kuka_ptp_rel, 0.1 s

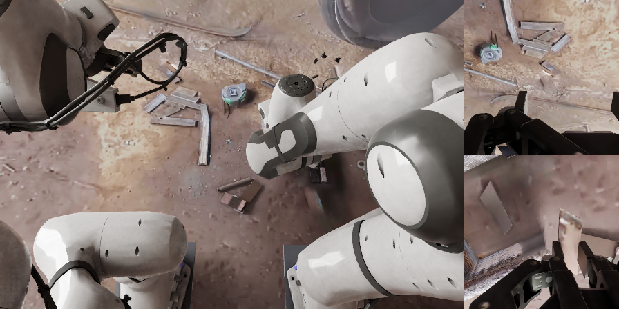R joints 27 -11 -6 -170 -1 160 -48, 299 -101 121, -1 1 -100, -93 37 1, 23. L joints 2 -64 8 -161 3 125 7, 343 269 443, 47 -1 -88, 3 100 0, 89. Camera -114 -2 969, 45 3 -89, 3 -100 -2

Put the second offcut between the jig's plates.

R: PTP_REL {A1 0.62, A2 2.40, A3 -2.41, A4 2.17, A5 1.44, A6 0.29, A7 -7.81}
R: GRIP(0.0)
